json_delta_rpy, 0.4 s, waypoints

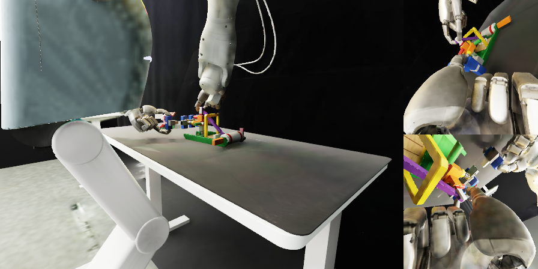R 463 38 132, -9 61 -79, -99 -15 0, 30, tips -38 -76 202, -33 -111 201, -18 -75 101, 2 -78 93, 20 -85 82. L 333 109 78, 60 -80 1, -2 -2 -100, 58, tips -53 68 199, -54 138 199, -21 77 100, 0 79 94, 18 86 83. Camera -139 -683 200, 63 75 -19, 77 -64 0

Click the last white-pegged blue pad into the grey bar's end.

{"right": {"position": {"x": -0.7, "y": -0.6, "z": 0.0}, "rotation": {"roll": 0.7, "pitch": 0.2, "yaw": 0.2}, "grip": 0.34, "thumb": {"thumb_x": 0.1, "thumb_y": -0.2, "thumb_z": -0.1}, "index": {"index_x": 0.1, "index_y": 0.4, "index_z": -0.1}, "ring": {"ring_x": 0.1, "ring_y": 0.2, "ring_z": 0.2}}, "left": {"position": {"x": 4.6, "y": -3.9, "z": -4.0}, "rotation": {"roll": -0.8, "pitch": 0.3, "yaw": 0.4}, "grip": 0.15, "index": {"index_x": 0.1, "index_y": -0.1, "index_z": 0.0}}}
